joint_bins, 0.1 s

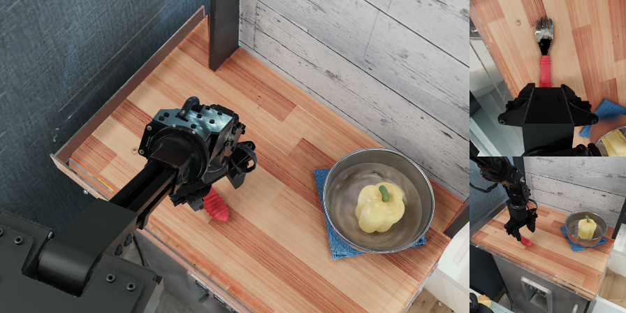R joints 16 9 34 4 44 -58, 264 81 45, 2 1 -100, 95 -32 1, 39. Camera 72 -102 771, 30 24 -92, 62 -78 0

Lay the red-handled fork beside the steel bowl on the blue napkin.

128 133 129 129 123 128 197
